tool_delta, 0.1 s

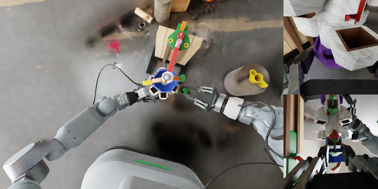R 140 671 60, -83 42 37, -39 2 -92, 28. L 53 860 97, 87 35 35, 37 1 -93, 84. Camera 967, -5 100 7, 100 5 0

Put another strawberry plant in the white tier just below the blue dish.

R498500506500500500472 L500500500500500500459
